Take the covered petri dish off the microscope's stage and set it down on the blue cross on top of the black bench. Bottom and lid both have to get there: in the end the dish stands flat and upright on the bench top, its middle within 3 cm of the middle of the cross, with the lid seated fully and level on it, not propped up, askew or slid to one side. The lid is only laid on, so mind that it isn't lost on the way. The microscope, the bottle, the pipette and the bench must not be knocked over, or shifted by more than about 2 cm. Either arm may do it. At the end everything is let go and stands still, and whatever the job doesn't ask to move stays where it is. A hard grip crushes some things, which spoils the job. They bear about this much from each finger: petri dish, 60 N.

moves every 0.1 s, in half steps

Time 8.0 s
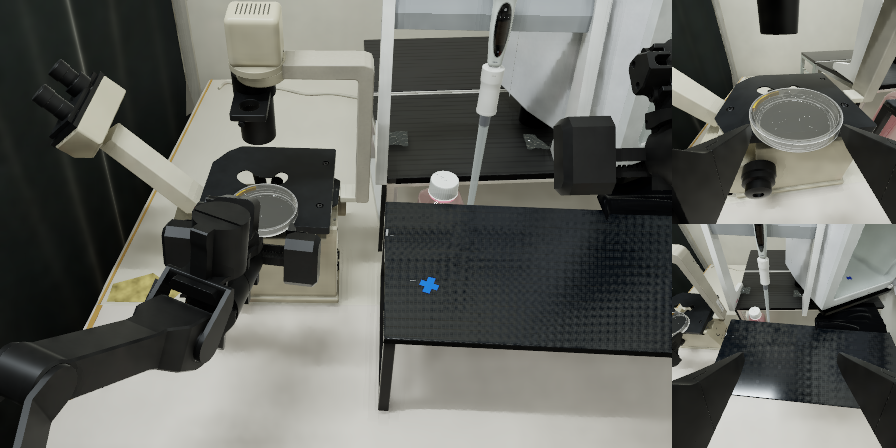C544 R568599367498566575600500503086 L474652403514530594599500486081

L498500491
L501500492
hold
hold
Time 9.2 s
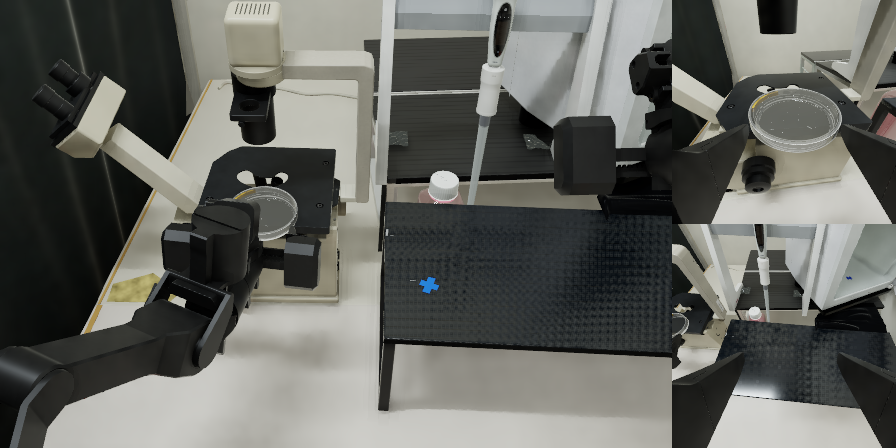C544 R568599367498566575600500503086 L474652401514530594599499486086

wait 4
L499500496503500500500
L498502491
L498500491506500500500
L499498490506500498500
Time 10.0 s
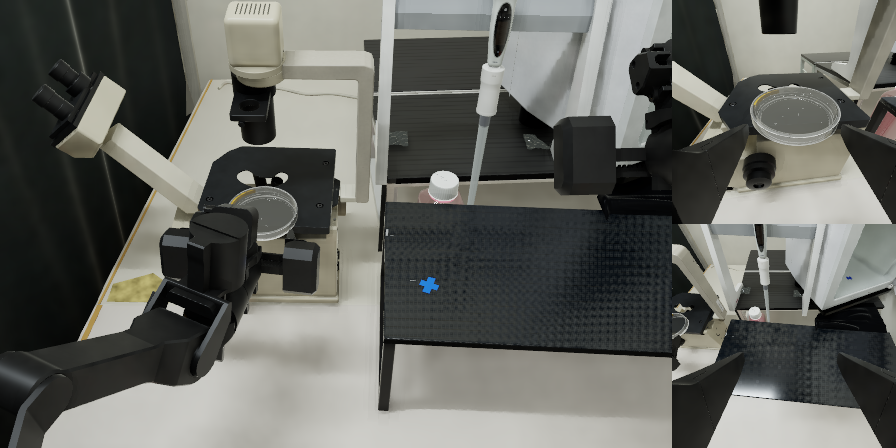C544 R568599367498566575600500503086 L474652400514528595599499486086

L498498491506500498500
L498500491504500499500
L498500491506500500500
L498500494
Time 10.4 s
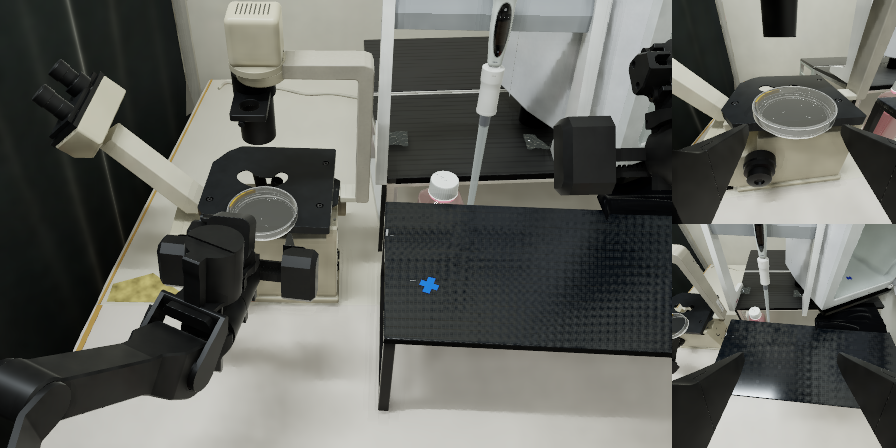C544 R568599367498566575600500503086 L474652398514524596599499486086

L499500496512500498500
L499500496520498496500
L499504493524498498500
L499504496516500500500
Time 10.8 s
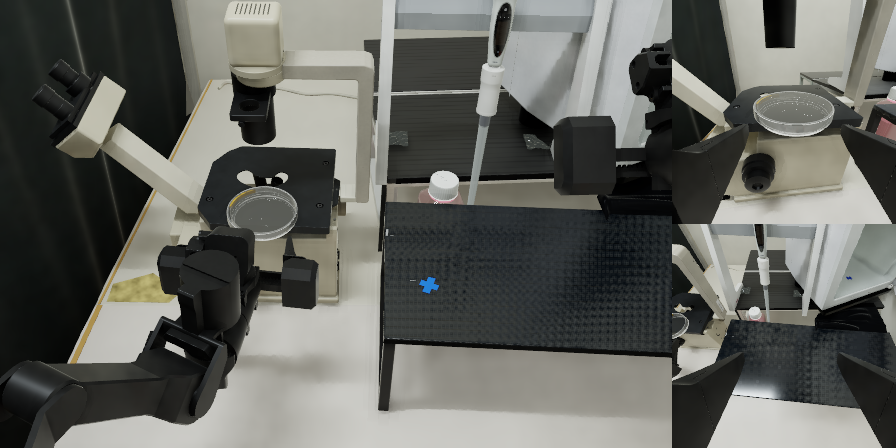C544 R568599367498566575600500503086 L474652397514512598599499486086

L499502496517500499500
L499500496523500496500
L498504494525500495500
L499504496521498543500
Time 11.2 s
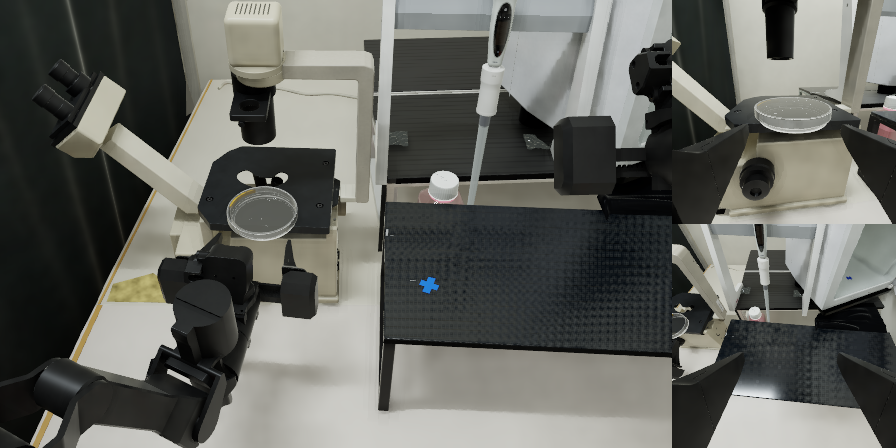C544 R568599367498566575600500503086 L474652396514498599599502486086

L499504498517494588500
L500500500517494612500
L500500500515494613500
L502500499517494612500
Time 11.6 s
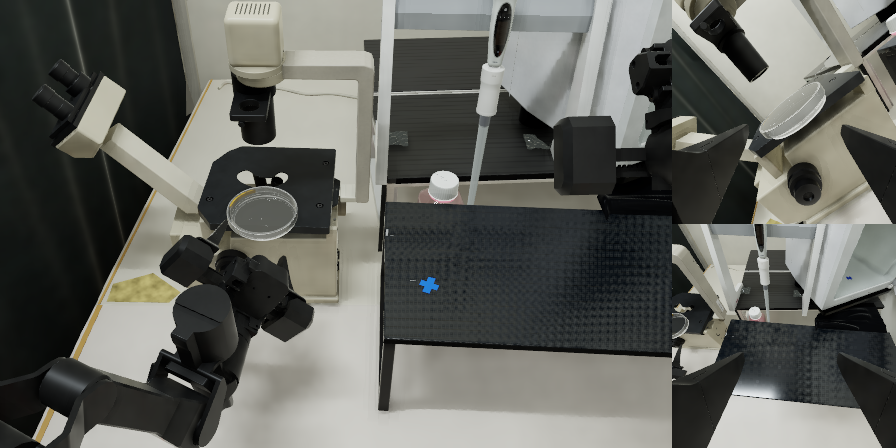C544 R568599367498566575600500503086 L473652396513497599571570493086

L500500500517494612500
L501500502517494612500
L501502502517492612500
L500500500510496567500
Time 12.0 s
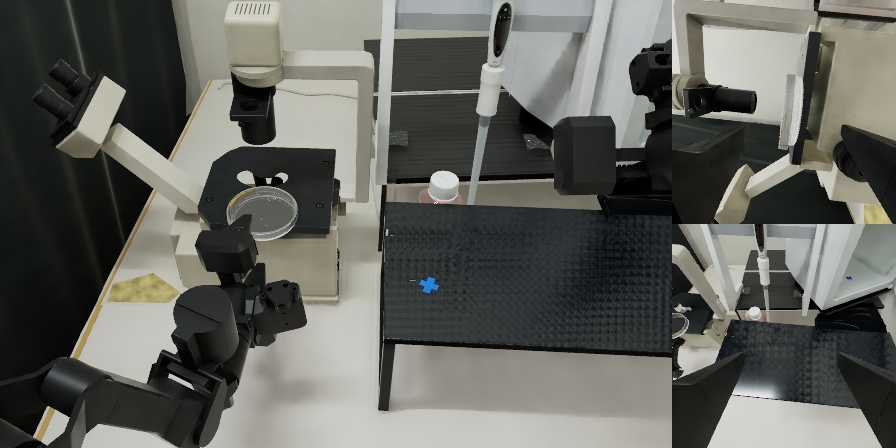C544 R568599367498566575600500503086 L474651396513496599505600503086

L500498500503498521500
hold
hold
hold
